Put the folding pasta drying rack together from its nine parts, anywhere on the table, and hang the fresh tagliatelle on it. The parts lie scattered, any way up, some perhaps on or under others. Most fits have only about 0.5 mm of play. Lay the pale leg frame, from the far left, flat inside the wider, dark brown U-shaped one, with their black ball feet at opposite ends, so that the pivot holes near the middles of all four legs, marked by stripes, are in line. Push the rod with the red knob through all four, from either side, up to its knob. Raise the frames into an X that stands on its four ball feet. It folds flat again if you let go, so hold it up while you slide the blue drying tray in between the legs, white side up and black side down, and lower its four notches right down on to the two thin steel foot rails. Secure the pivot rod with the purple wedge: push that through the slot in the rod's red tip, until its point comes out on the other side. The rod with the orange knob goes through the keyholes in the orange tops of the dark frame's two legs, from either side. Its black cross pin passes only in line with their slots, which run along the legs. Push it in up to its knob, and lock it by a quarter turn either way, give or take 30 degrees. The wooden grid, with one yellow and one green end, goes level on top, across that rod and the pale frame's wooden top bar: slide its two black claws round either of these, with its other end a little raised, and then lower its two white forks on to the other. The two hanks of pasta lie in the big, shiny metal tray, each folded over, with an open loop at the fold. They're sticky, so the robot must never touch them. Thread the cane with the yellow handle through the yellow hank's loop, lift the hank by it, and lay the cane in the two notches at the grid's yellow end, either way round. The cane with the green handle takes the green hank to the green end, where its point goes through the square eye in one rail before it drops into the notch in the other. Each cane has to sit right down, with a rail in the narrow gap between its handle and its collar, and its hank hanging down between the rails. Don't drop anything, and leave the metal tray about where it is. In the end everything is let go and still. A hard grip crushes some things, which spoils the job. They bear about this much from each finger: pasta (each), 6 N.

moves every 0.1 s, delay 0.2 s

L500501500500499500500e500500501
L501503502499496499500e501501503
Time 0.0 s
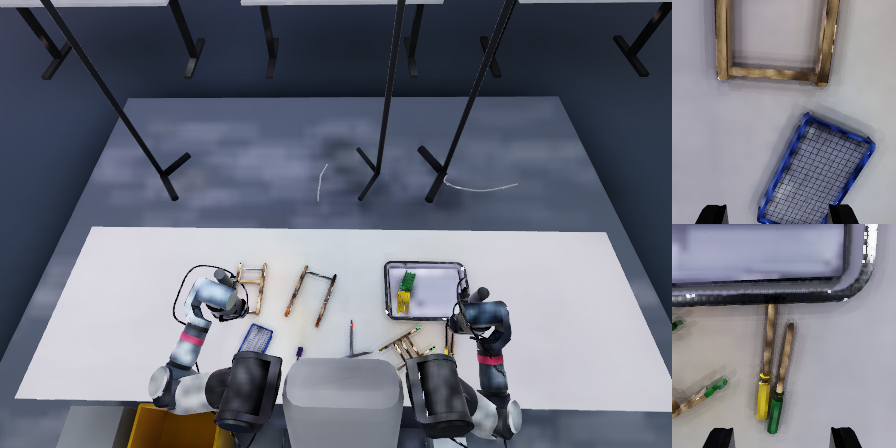C558 R605813332505599510600496495045e600770265 L403813347500600506600500501046e387759282

L502507504498491498500e502501508
L503510506497487498500e502502511
L504512506495484497500e503502514
L505513508494481497500e504502517
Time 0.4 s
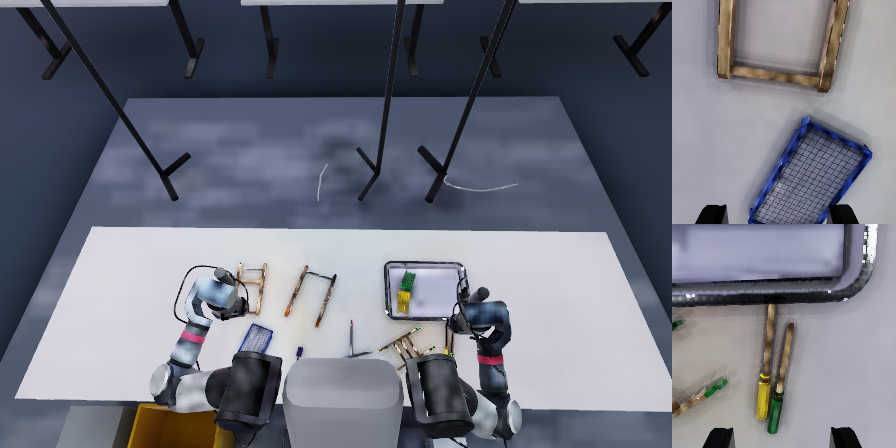C558 R605813332505599510600496495045e600770265 L404815348500600504599499511046e387759284

L504515509494478498500e505501519
L504516510494477499500e505501520
L504516510493475500500e506500522
L503515510492473501500e507499523
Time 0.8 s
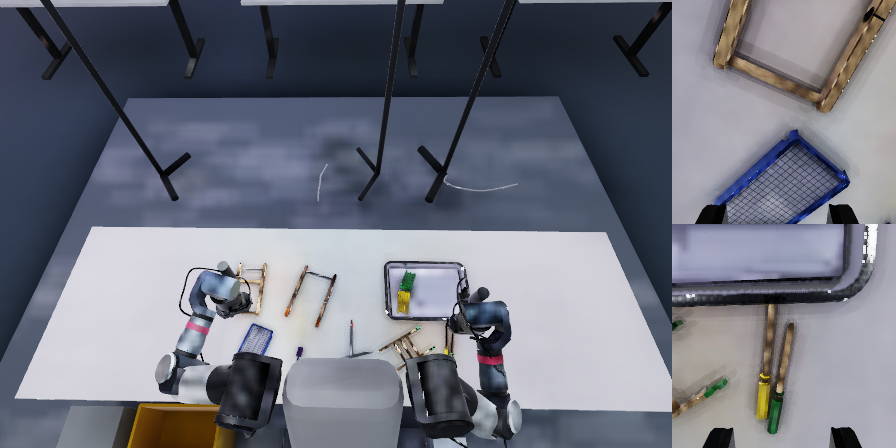C558 R605813332505599510600496495045e600770265 L405821351503600497591498541046e389760291

L501514509492473502500e507498523
L499512510493473503500e507497522
L498511509494473504500e507496521
L497509509494474505500e507495521
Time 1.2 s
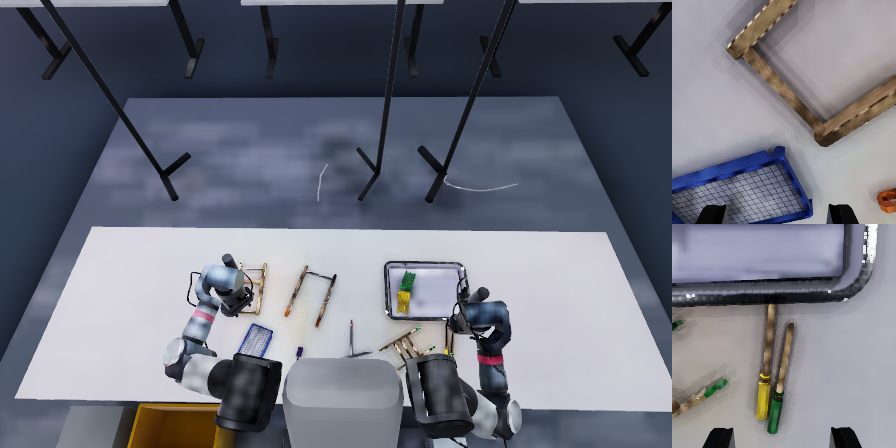C558 R605813332505599510600496495045e600770265 L406827355504599487567507574046e392759300

L495508508494476506500e507494521
L494505508495477507500e507494519
L493503507496479507500e506494516
L494502506497482506500e505495513
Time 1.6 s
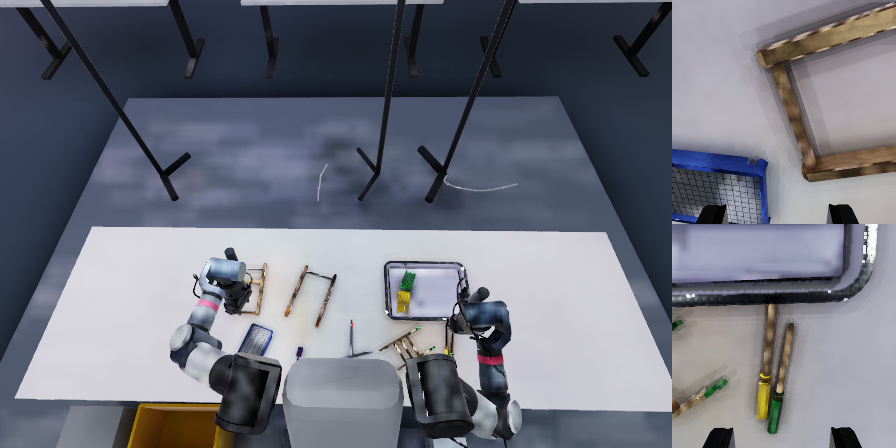C558 R605813332505599510600496495045e600770265 L404830358502598480534518592046e395757308

L494502505498486505500e504495511
L496501504499490503500e503496508
L497500502499494502500e502498505
Le501499502
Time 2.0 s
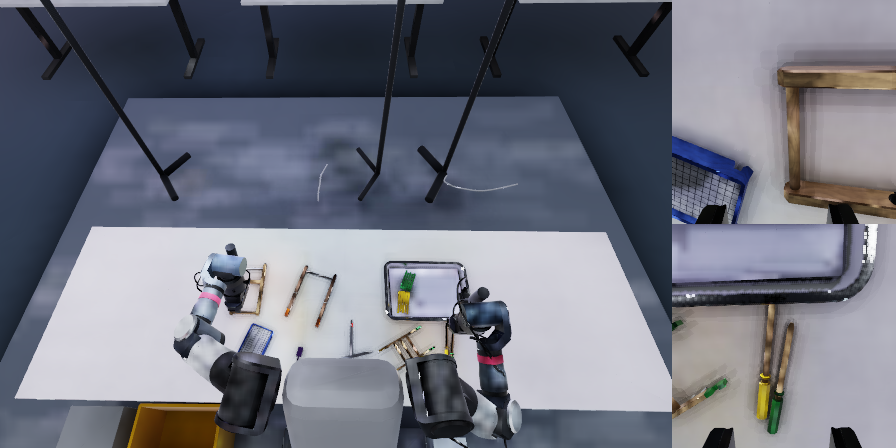C558 R605813332505599510600496495045e600770265 L402831361499597476509524597046e397755313

hold
hold
hold
hold
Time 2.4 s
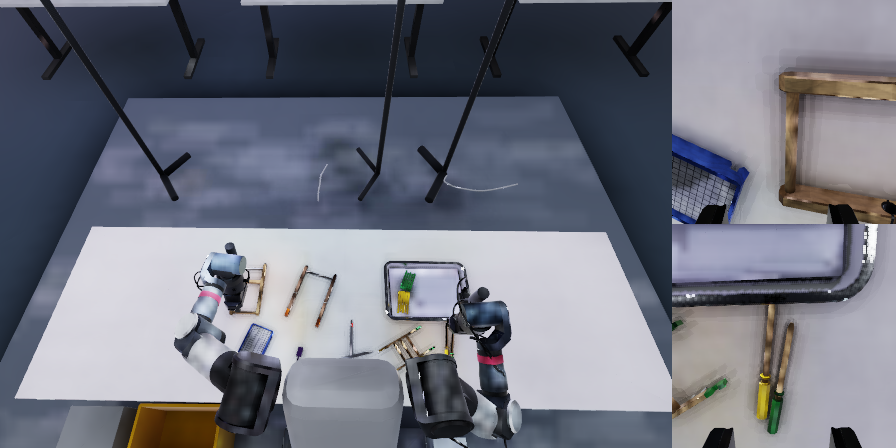C558 R605813332505599510600496495045e600770265 L401831361499597476505524597046e398755314

L500506499500500500480
L501512499500500500480
L501515498500500500489
L500514498
L500513499
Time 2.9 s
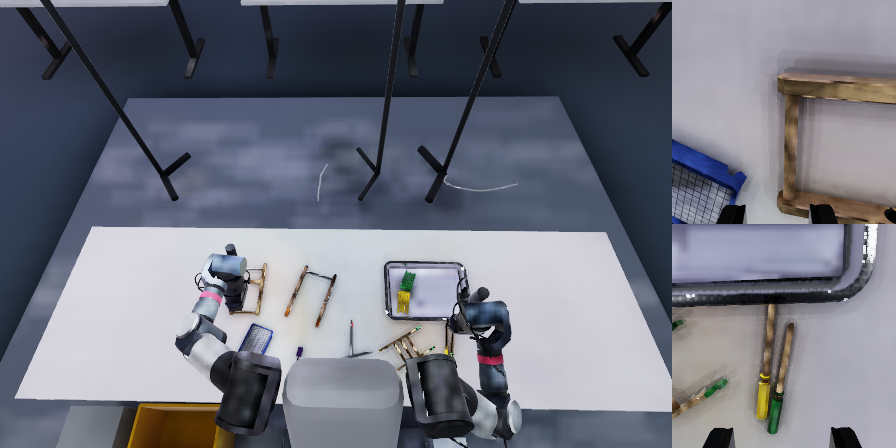C558 R605813332505599510600496495045e600770265 L401834361499597476504524597027e398755314

L500512499
L500510499
L500509499
L500509499
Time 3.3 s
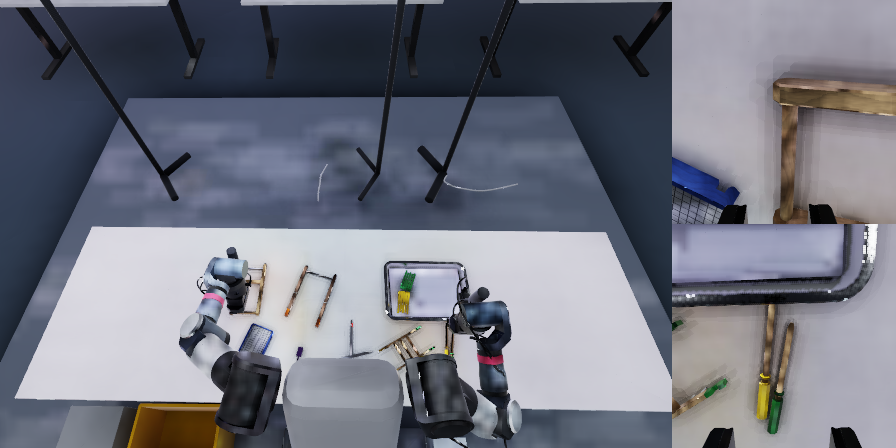C558 R605813332505599510600496495045e600770265 L401839360499597476504524597026e400757315

L500508499e501499503
L500507500e501498503
L499505500
L499505500
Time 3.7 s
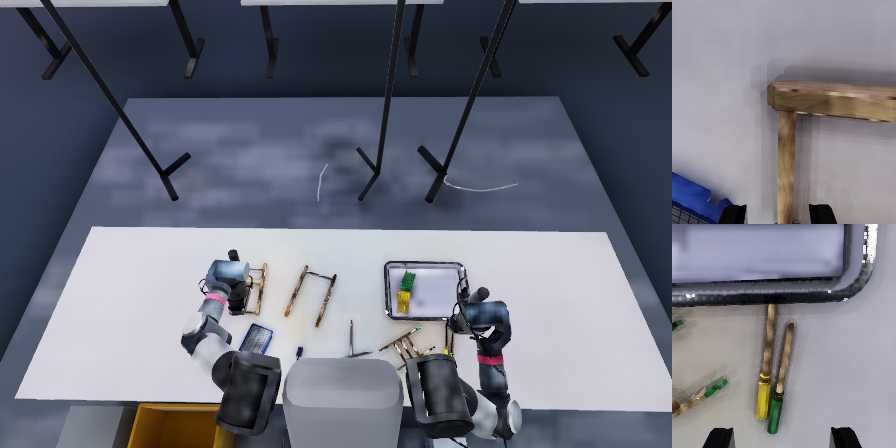C558 R605813332505599510600496495045e600770265 L402843360499597476504524597026e401758315

L501505500
L501505500
L501504500
L500504500
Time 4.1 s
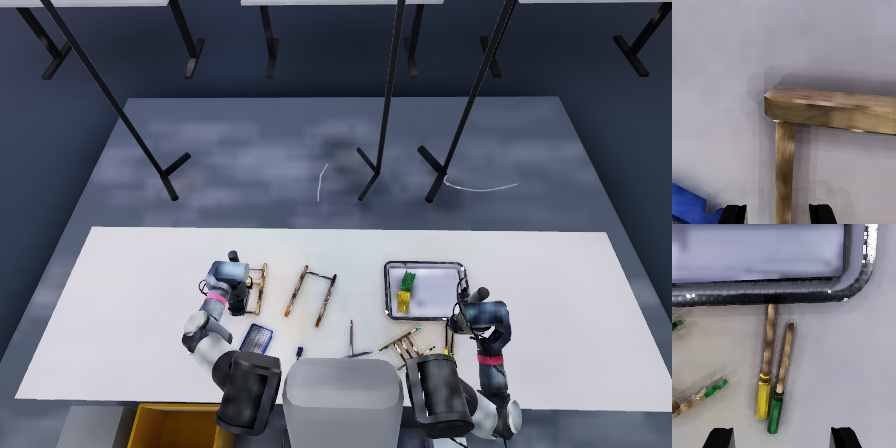C558 R605813332505599510600496495045e600770265 L401844360499597476504524597026e402758316

L500504500
L500503500
L500503500
L500503500
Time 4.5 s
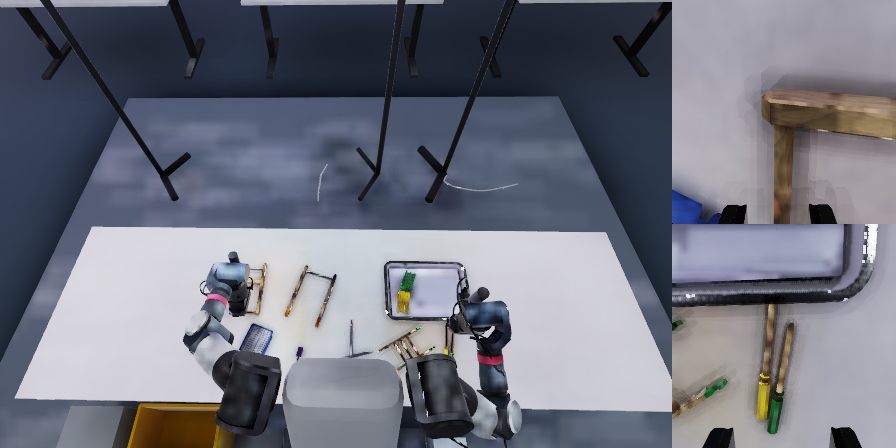C558 R605813332505599510600496495045e600770265 L401846360499597476504524597026e403759316

L500503500
L499503500
L499503500
L500503500
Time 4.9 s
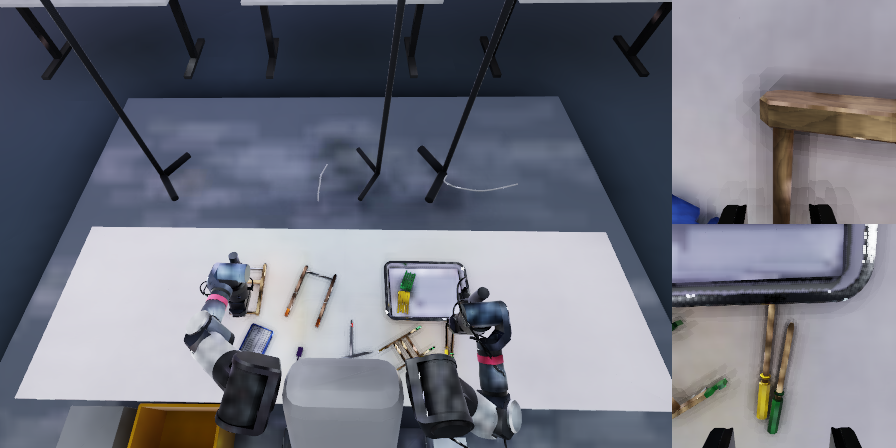C558 R605813332505599510600496495045e600770265 L401847359499597476504524597026e403759316

L500503500
L500503500
L500503500
L500503500
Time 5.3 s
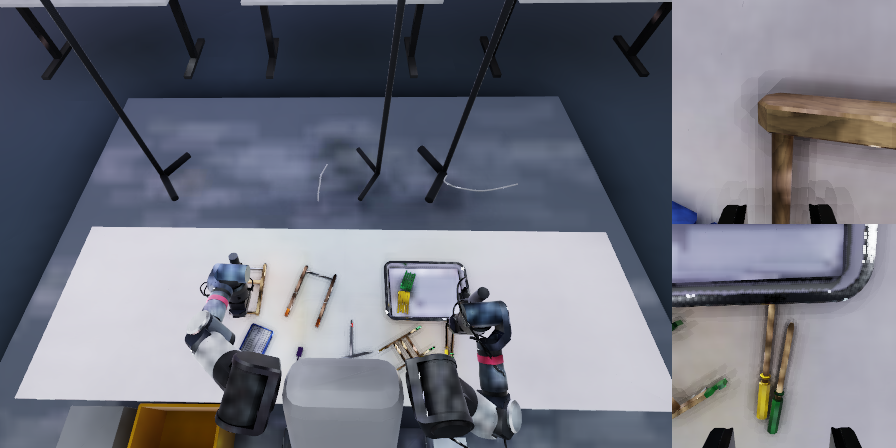C558 R605813332505599510600496495045e600770265 L401848359499597476504524597026e403759316

hold
hold
hold
hold
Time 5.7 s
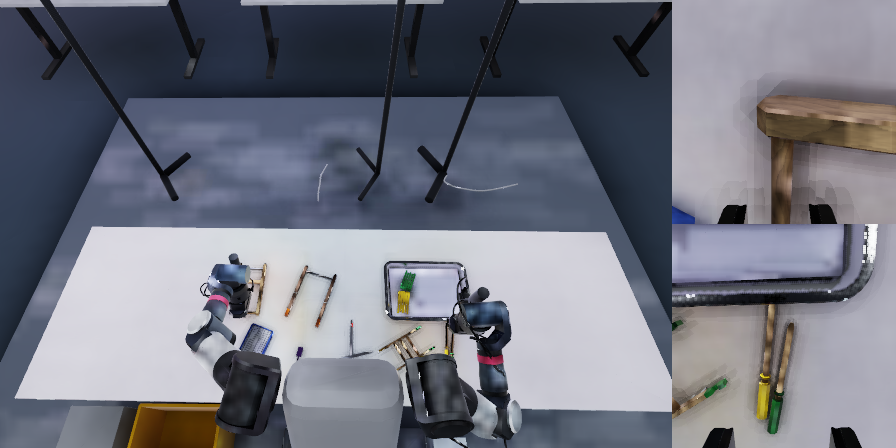C558 R605813332505599510600496495045e600770265 L401849359499597476504524597026e404760316

L500500501500501500474
L500500501500501500474
L500500500500500500487
L500500500500500500491
L500500500500500500491
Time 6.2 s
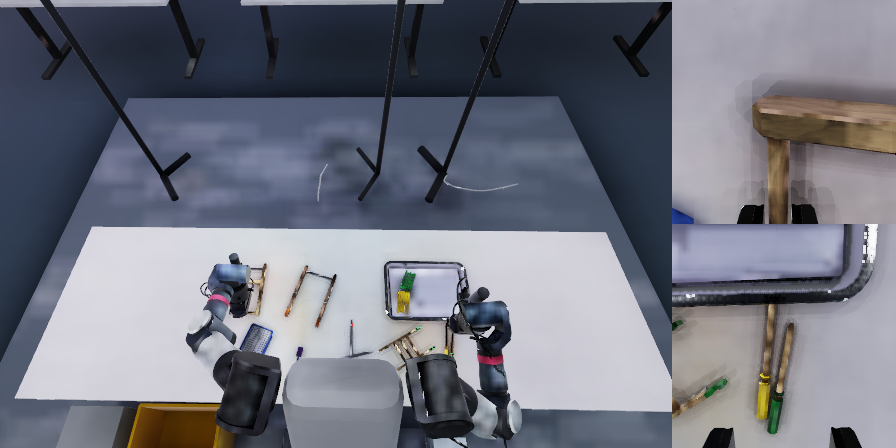C558 R605813332505599510600496495045e600770265 L401849359499597476505524597010e404759316

L500500500500500500491
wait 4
L500487500
L500474500
L498461501
L500456501
L500454501
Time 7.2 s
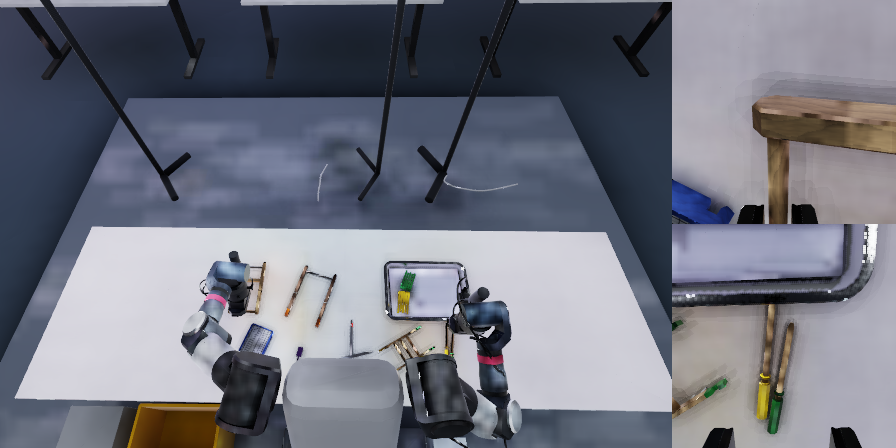C558 R605813332505599510600496495045e600770265 L401842359498597475505525597010e400757315

L500454501
L500453501
L500453501e484469500
L500473501500518495491e488473502
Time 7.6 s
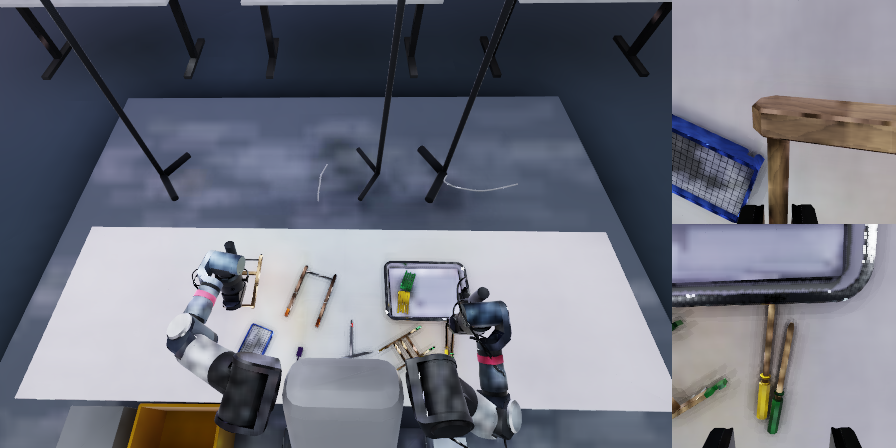C558 R605813332505599510600496495045e600770265 L401823359499597475505525597010e393750312

L498491501500535492491
L501500499499538491491
L500499500500538490491
L501499500500538490491
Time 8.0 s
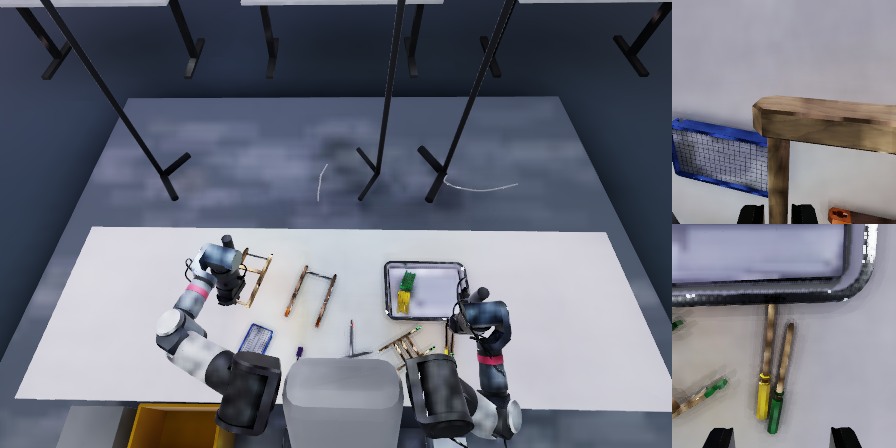C558 R605813332505599510600496495045e600770265 L401814359498597475538523589010e389742313

L501499500499537490491e497488502
L501498500499538490491e498487503
L498498500500538491491
L500499500500538490491
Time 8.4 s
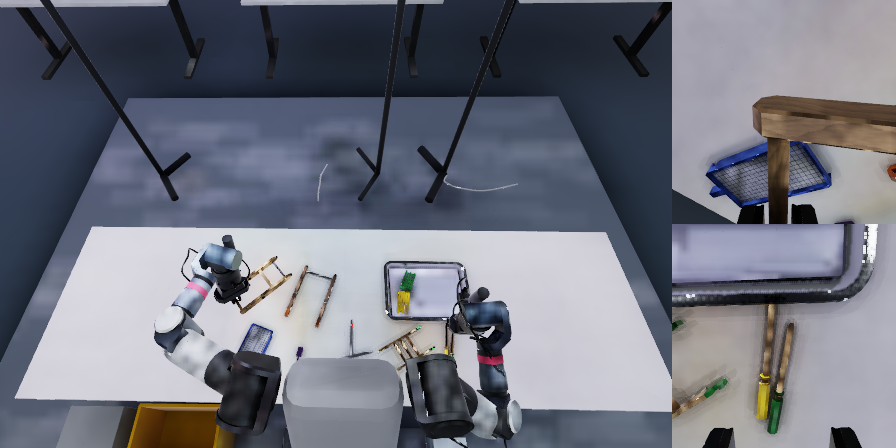C558 R605813332505599510600496495045e600770265 L402814359499597475584514552010e389740313

L501499500499538490491
L501499500499537490491
L501499500500537490491
L500499500500521494491
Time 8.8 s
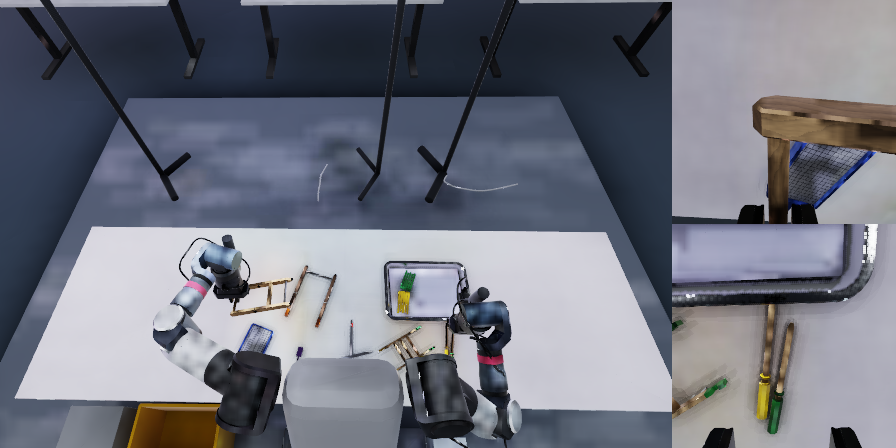C558 R605813332505599510600496495045e600770265 L401814359498597476600501495010e388738314

L500499499500504499491
hold
hold
hold
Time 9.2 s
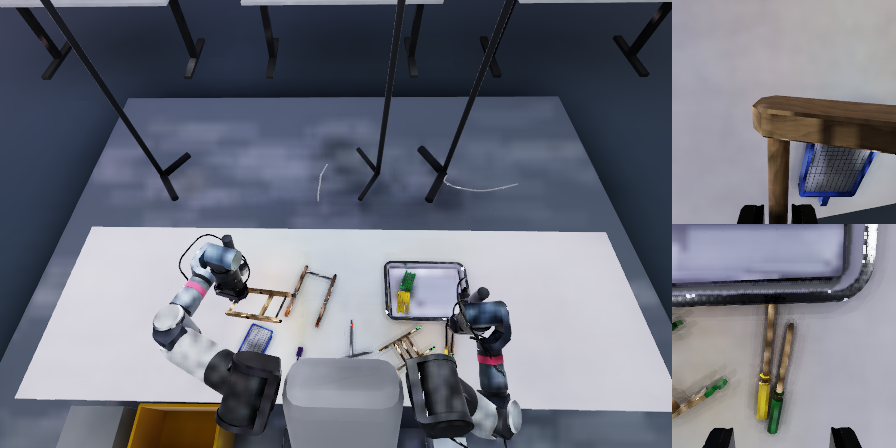C558 R605813332505599510600496495045e600770265 L401814359498597476595494470010e388737314

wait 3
L503502502500502499491e502502502
L511510508502507497491e506506506
L523520517504515495491e512511512
L534527524506522495491e519515517
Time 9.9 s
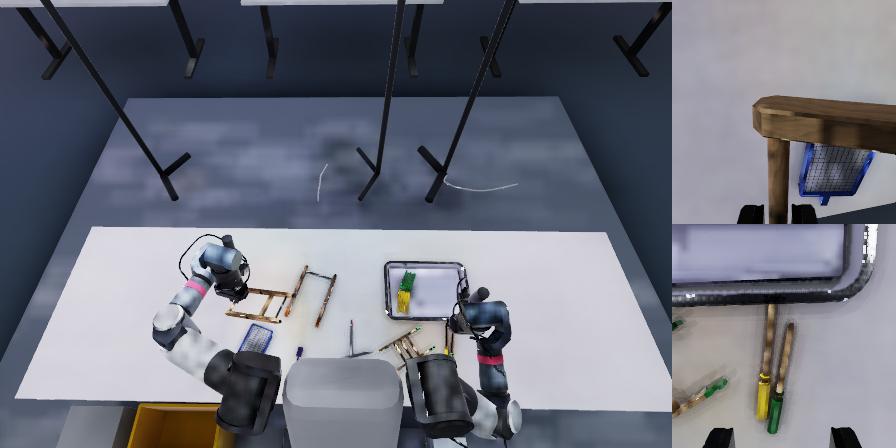C558 R605813332505599510600496495045e600770265 L402815360499597477594493468010e389738314

L545531529508527495491e525517521
L554533532509533495491e530517523
L561532535511537495491e535516525
L567528536512540496491e539514525
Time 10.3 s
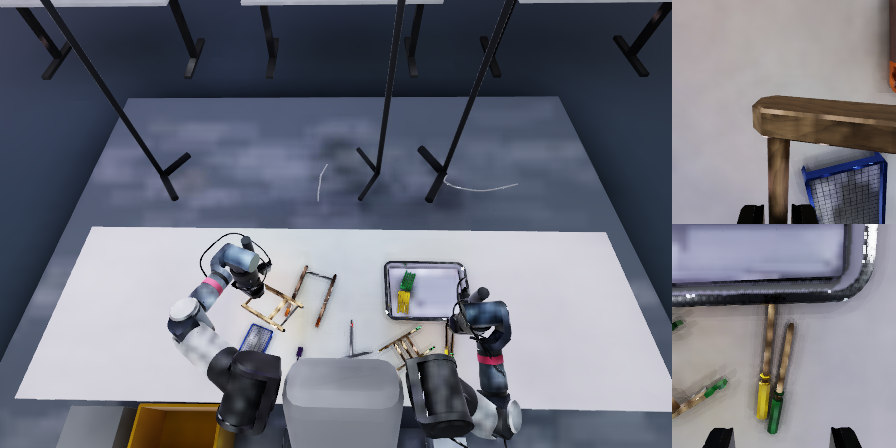C558 R605813332505599510600496495045e600770265 L418826370501599486577491436010e397744321

L569523534513542498491e541511523
L571517532514542500491e542508521
L567512528514540501491e540505518
L562507524514536502491e537502515
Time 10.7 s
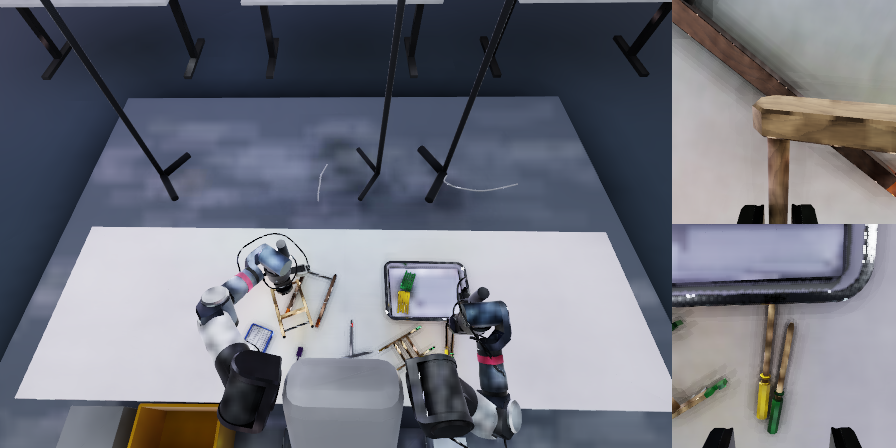C558 R605813332505599510600496495045e600770265 L446837384503600504526503404010e413749330

L551503519512531503491e531500511
L540500513509524502491e524500508
L523499508506513501491e514499504
L508499504503505501491e506500502
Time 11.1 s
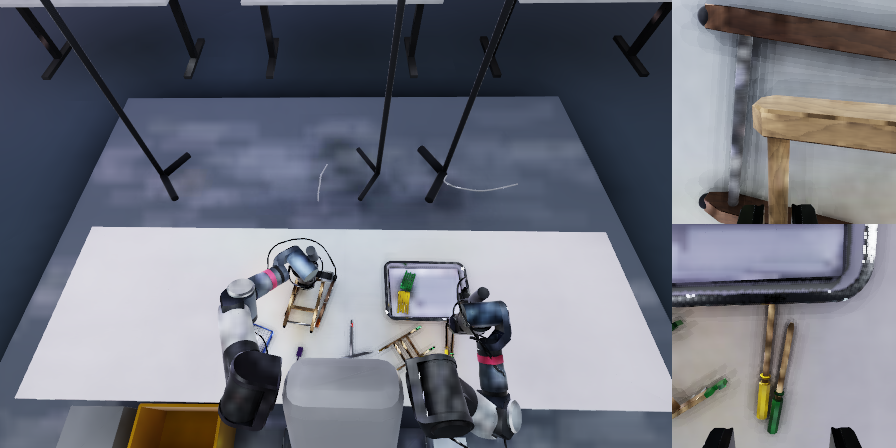C558 R605813332505599510600496495045e600770265 L470840393508598519477521405010e426750336

L501500502
L500500501
L500499501
hold
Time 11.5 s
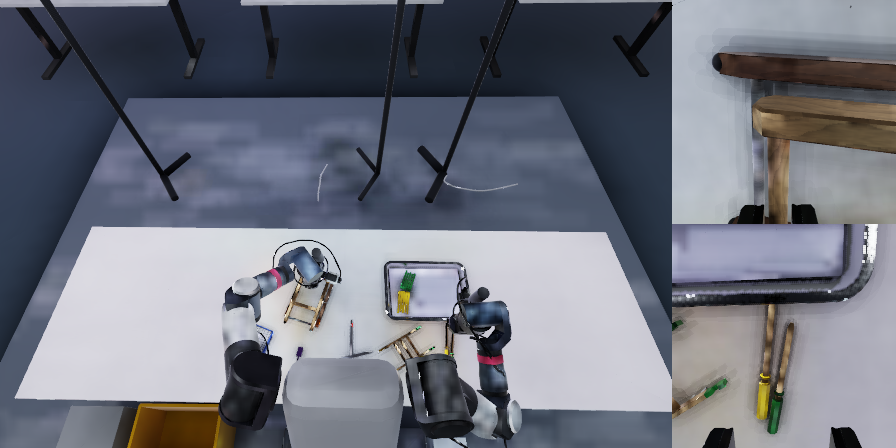C558 R605813332505599510600496495045e600770265 L474840394508597522470524408010e429750337

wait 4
L502504500499500497491
L503507500498500495491
L502509498497499494491
L503507498498499495491
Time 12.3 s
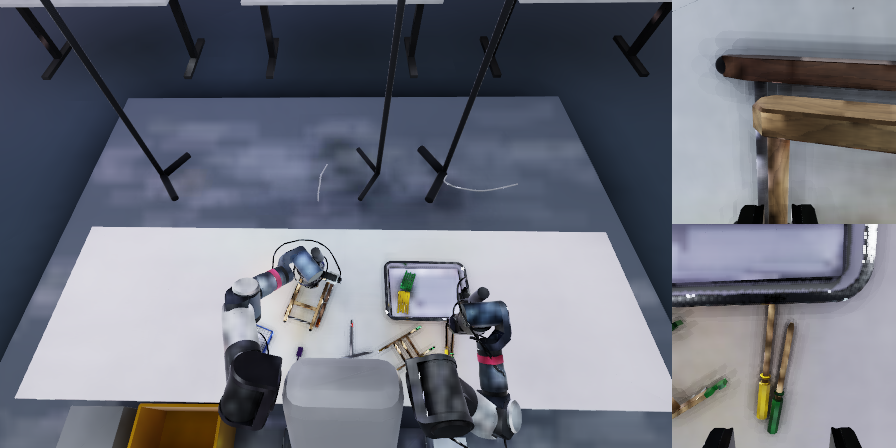C558 R605813332505599510600496495045e600770265 L474841395511597522469524408010e429751336

L500505500499499497491
L498504501e502495503
L497504501e502494504
L495503502
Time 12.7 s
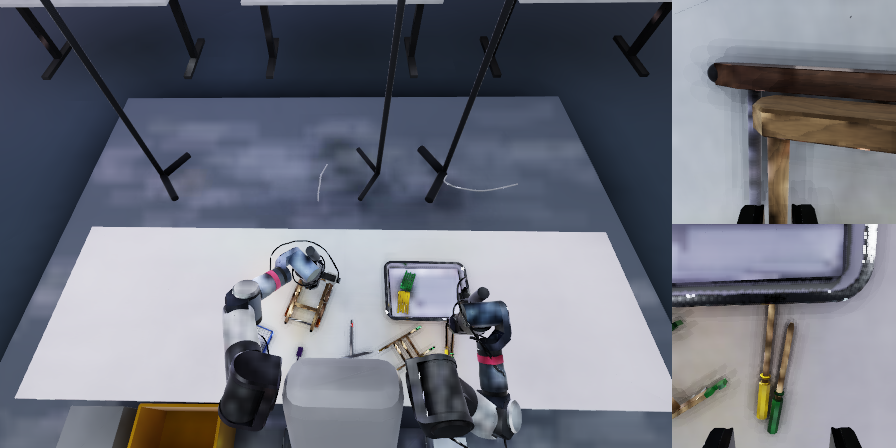C558 R605813332505599510600496495045e600770265 L475843394516597520470524408010e429752336

L496503502501499503491
L498504501501500505491
L500504500501501505491
L500503500501500504491
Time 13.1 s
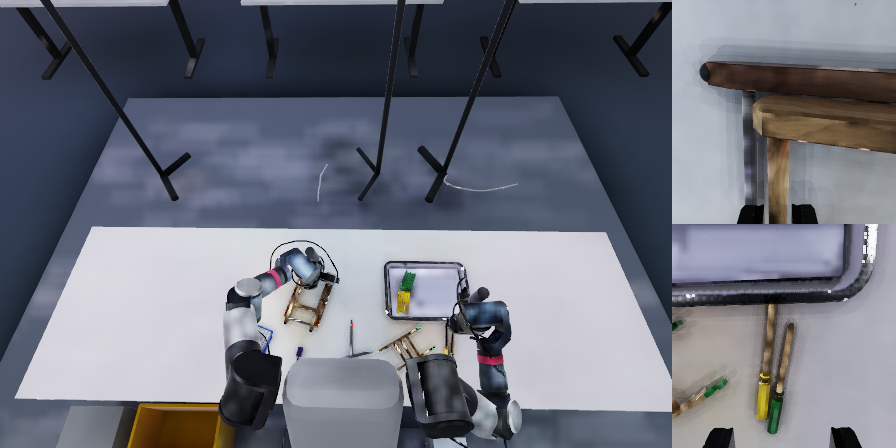C558 R605813332505599510600496495045e600770265 L474845395514597521470524408010e430751337

L499503500e505495504
L499503500501500502491e505494504
L499502501
L500502500
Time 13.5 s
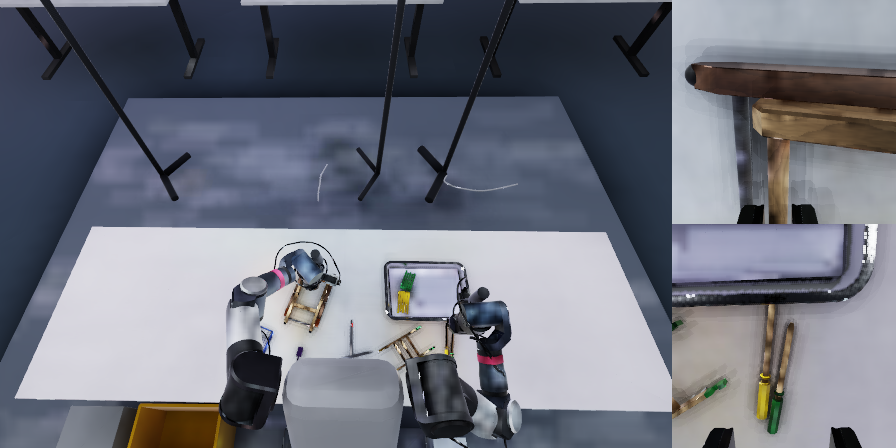C558 R605813332505599510600496495045e600770265 L474846395509597522469524408010e433750337

L501502500
L500503500
L500503500
L500503500
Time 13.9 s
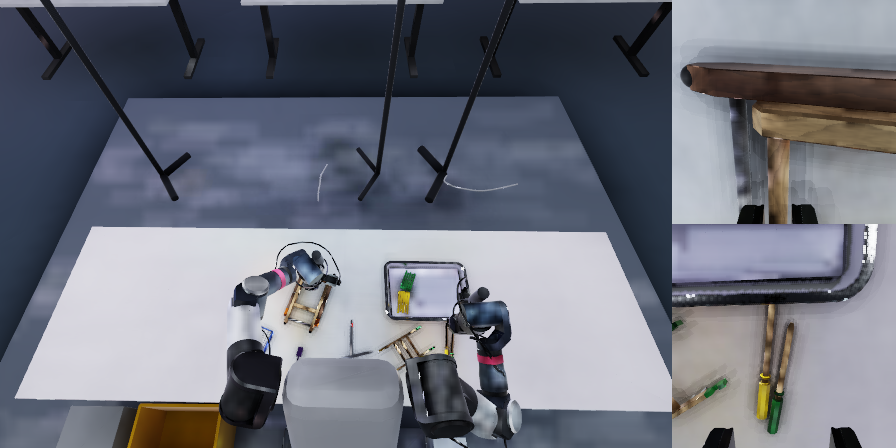C558 R605813332505599510600496495045e600770265 L474847395508597522468524408010e434750338

L500503500
L500504500e505496503
L500504500e505496503
L499502501
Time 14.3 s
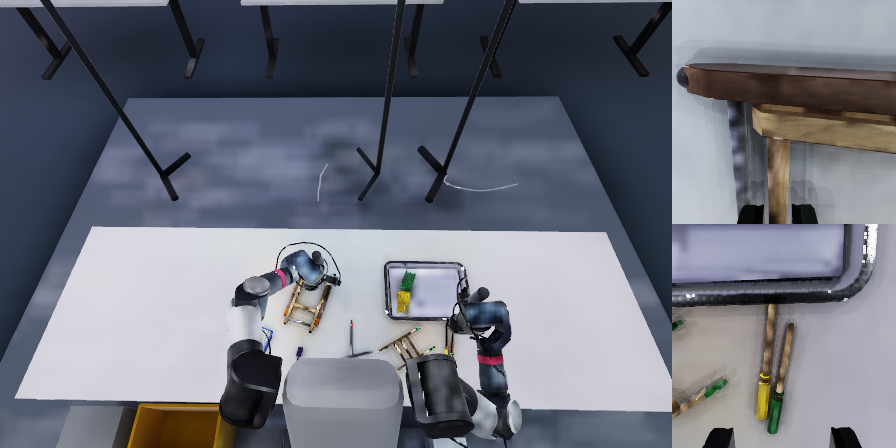C558 R605813332505599510600496495045e600770265 L474848395508597522468524408010e435750338

hold
hold
hold
hold
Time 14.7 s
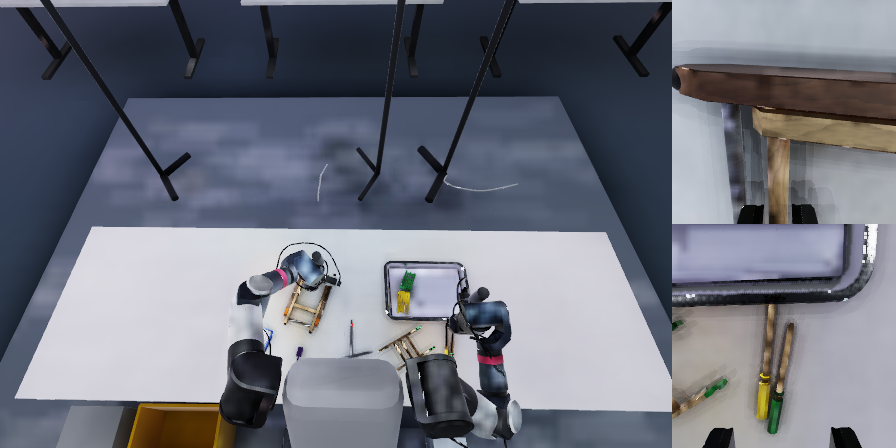C558 R605813332505599510600496495045e600770265 L474848395508597522468524408010e436749338

hold
L500501500500499500514
hold
hold
L500500500500500500490
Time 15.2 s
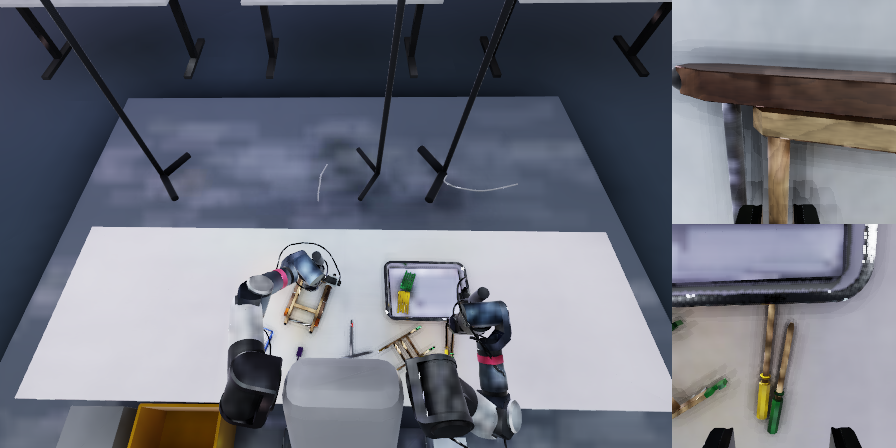C558 R605813332505599510600496495045e600770265 L474849395508597522469524408016e436749338

L500500500500500500489
L500500500500500500494
hold
hold
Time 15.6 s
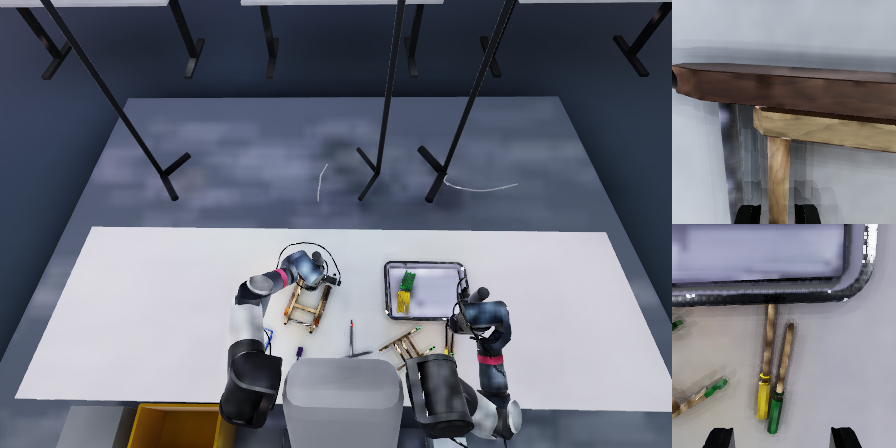C558 R605813332505599510600496495045e600770265 L474849395508597522469524408013e435749338

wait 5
L500482500
L500465500
L499456503
L500457501
L500474501
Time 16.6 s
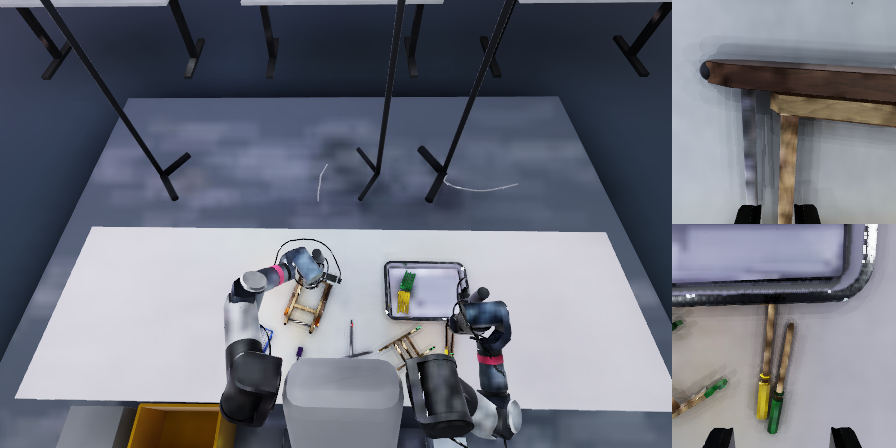C558 R605813332505599510600496495045e600770265 L474840394508597522469523408012e431744340

L500491502
hold
hold
hold
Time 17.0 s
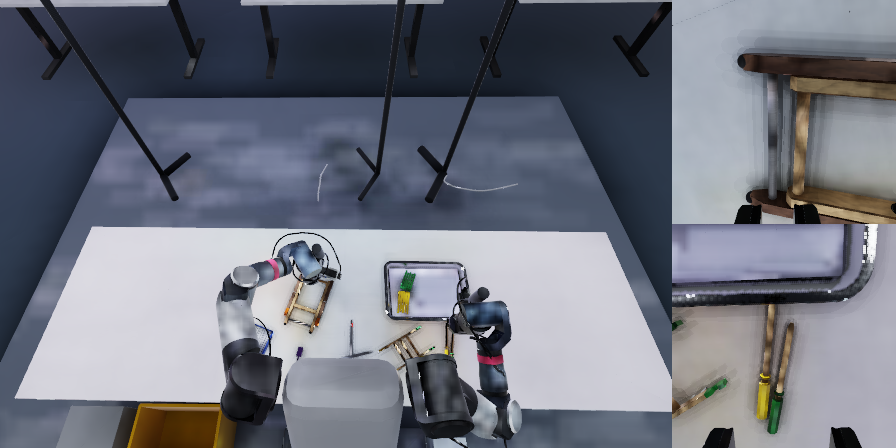C558 R605813332505599510600496495045e600770265 L474831395508597523469524408012e427738341

L501501497e500500500
L503505488498499501500e501503499
L507510477495498501500e501506498
L511514466493497501500e502510497
L515515456492497502500e503512497
L516516448491496503500e503515495
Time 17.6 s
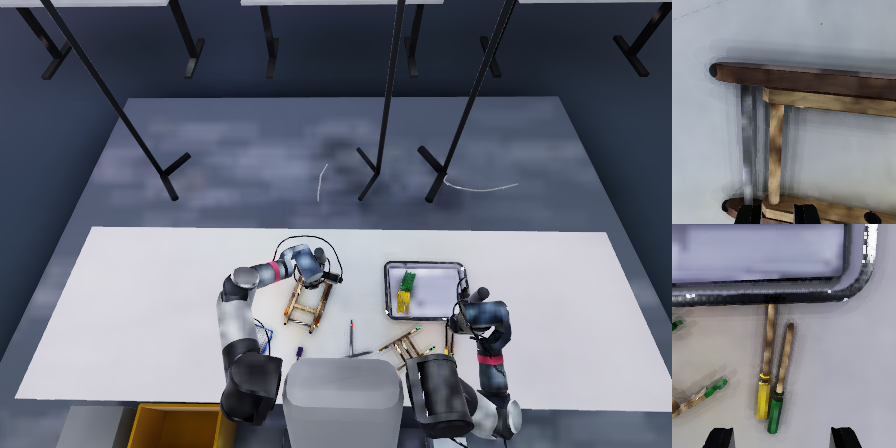C558 R605813332505599510600496495045e600770265 L475834388506598518472519406012e428740341

L517515443492495503500e503517494
L518512440492494503500e503518493
L517508439493494503500e503518492
L517504440494493502500e503519491
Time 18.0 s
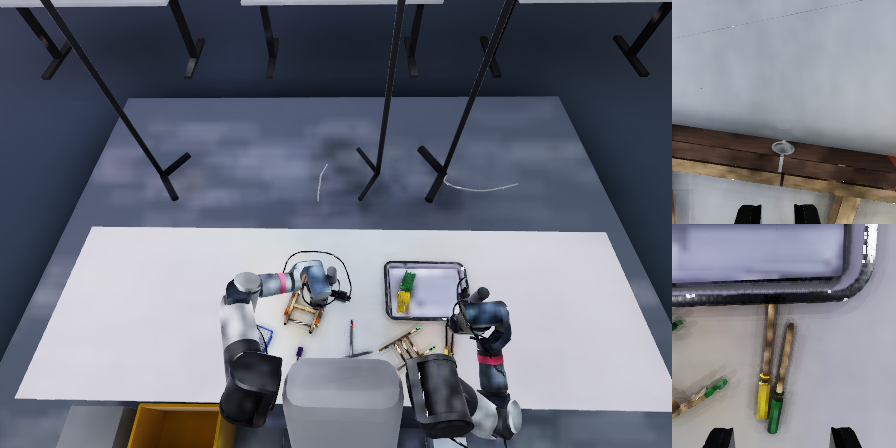C558 R605813332505599510600496495045e600770265 L481840366500600506479506402012e429746338

L516501441496493502500e503519490
L516497444497492501500e504519490
L515493448498492500500e504519489
L514489454500491500500e504518489
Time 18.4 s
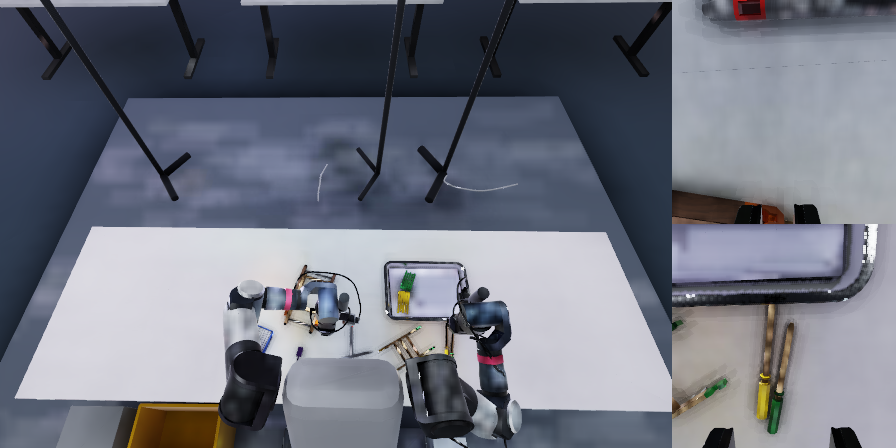C558 R605813332505599510600496495045e600770265 L487842342496600499492498400012e430753335

L514487459501491499500e504517489
L513486465501491498500e503515489
L510486471501491498500e502513490
L509487476501492497500e502511491
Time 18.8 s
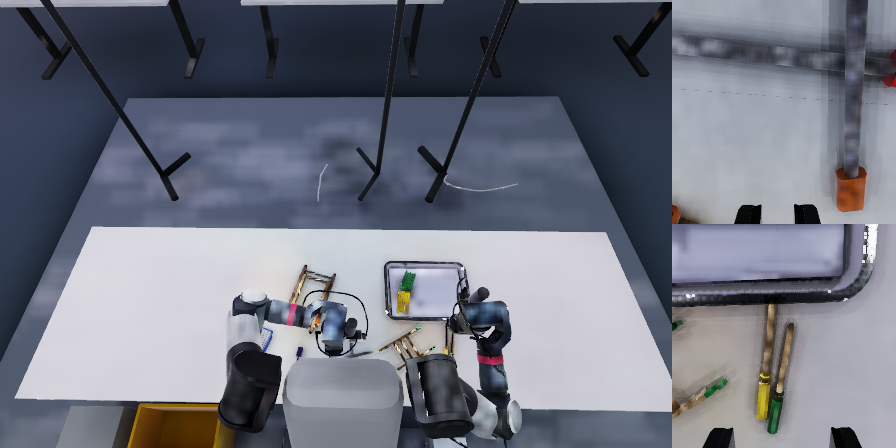C558 R605813332505599510600496495045e600770265 L491837323496600498506499400012e431761330

L508489482501493497500e501509492
L506491488501495498500e502507494
L504494493501497498500e501504497
L502498497e500501499
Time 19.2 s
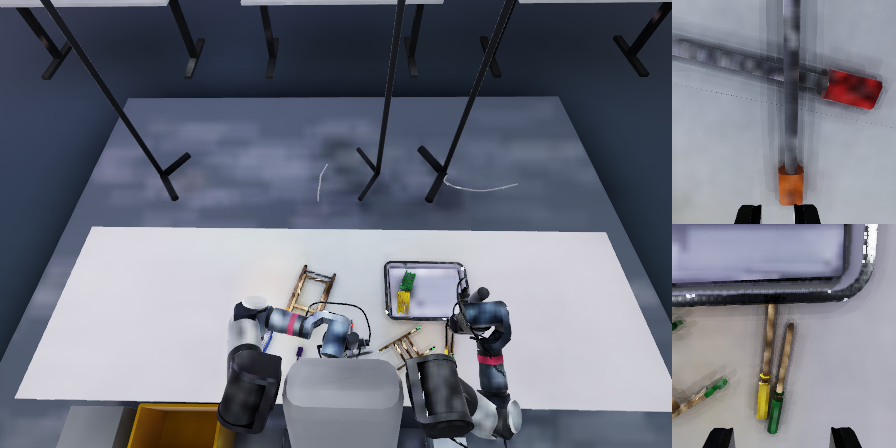C558 R605813332505599510600496495045e600770265 L494833314499600499518500402012e432765327

hold
hold
hold
hold
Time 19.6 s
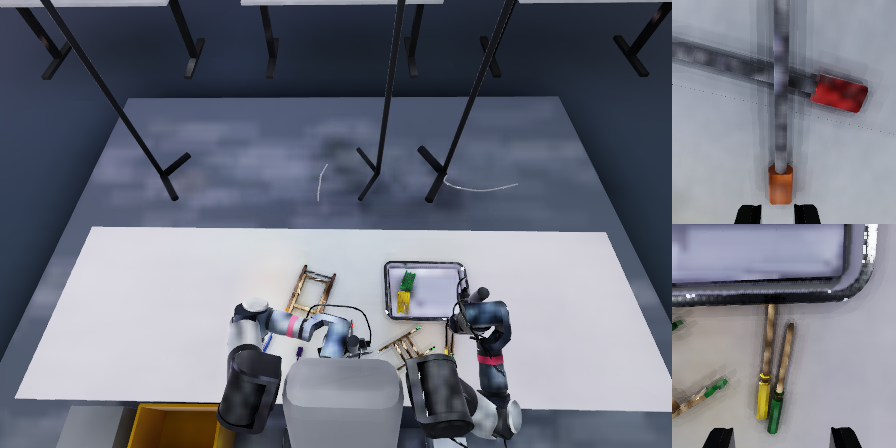C558 R605813332505599510600496495045e600770265 L495832313500600500520500402012e432766326

L501506500500500500515
L501512500500500500515
L500515499500500501508
L500514499e503499501
L501512499e503498502
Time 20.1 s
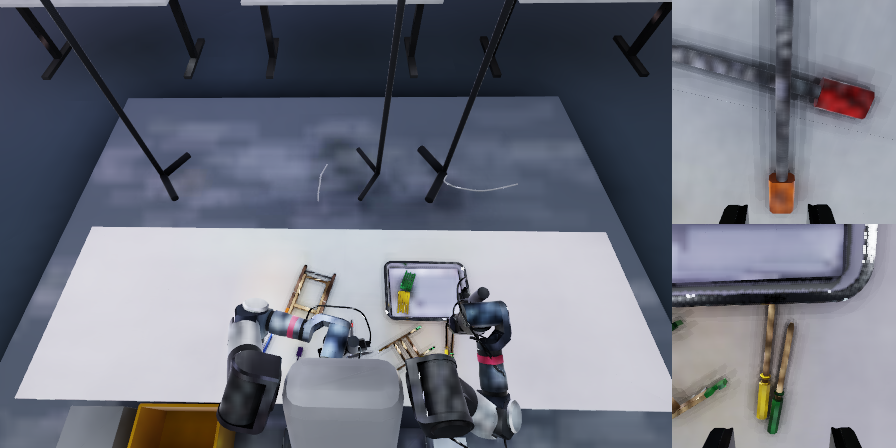C558 R605813332505599510600496495045e600770265 L495835313500600500520500402026e432766326

L500510501
L501510500
L501510500
L500509499
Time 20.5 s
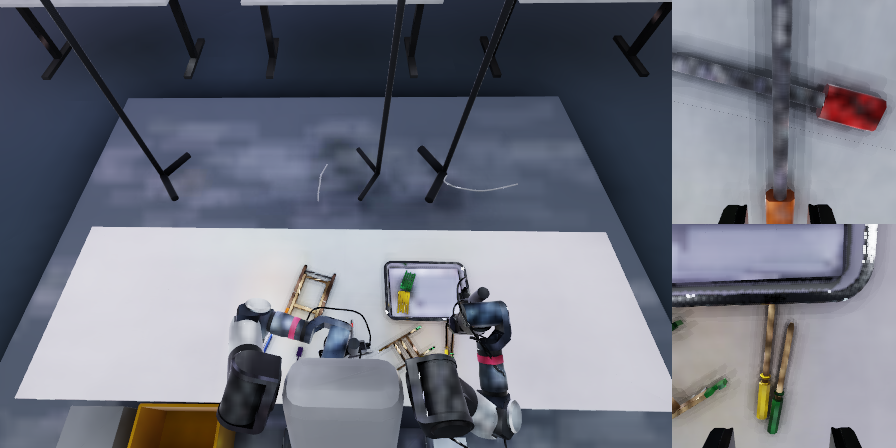C558 R605813332505599510600496495045e600770265 L495839313500600500520500402026e433766326

L500508499
L500507499
L501506500
L501506500
